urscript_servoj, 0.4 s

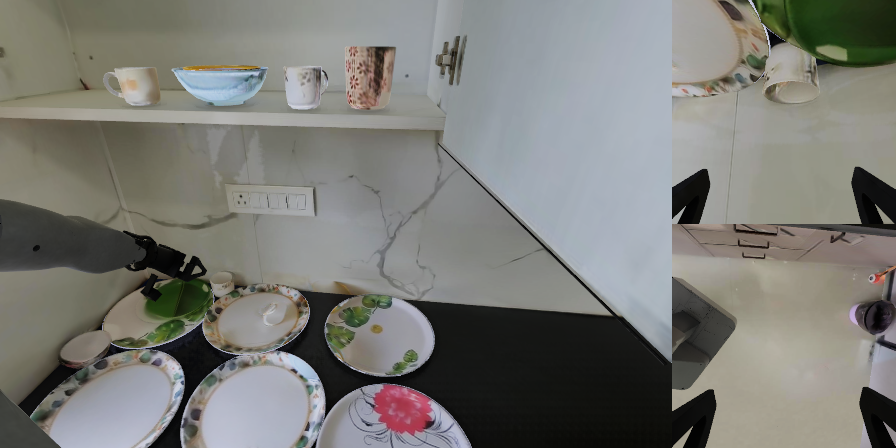R joints -16 -157 -4 139 -129 -47 13, 347 -240 487, 27 -1 -96, 62 -77 18, 89. L joints 39 106 -84 -73 -79 -4 -22, 360 913 169, 69 19 -70, -26 97 1, 89. Torso joints -240. Base. Head 45 28. Camera 94 77 715, 63 62 -46, 70 -71 0
servoj([-0.2815, -2.7354, -0.0671, 2.4256, -2.2465, -0.8173, 0.2316]) # right
rq_move(2) # right
servoj([0.6770, 1.8543, -1.4614, -1.2675, -1.3717, -0.0742, -0.3825]) # left
rq_move(2) # left
set_torso([-0.240])
set_base([0.000, 0.000, 0.0000])
set_head([0.7817, 0.4825])

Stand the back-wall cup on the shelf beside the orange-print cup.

servoj([0.6698, 1.7198, -1.4623, -1.0998, -1.3833, -0.0668, -0.4203]) # left
rq_move(0) # left
set_base([0.000, 0.000, -0.0008])
set_head([0.7805, 0.4826])
